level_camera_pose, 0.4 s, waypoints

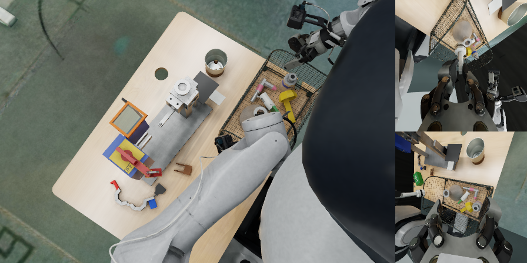R 264 873 399, -66 74 -11, 32 42 85, 90. L 172 839 180, 16 94 30, -29 -24 92, 8. Camera 1107, 0 98 20, 100 0 0
R566718350434574489532542585090 L543710295516594530471476592008

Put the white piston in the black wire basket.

R566716352433571479514541590090 L549722296514597521457486589000
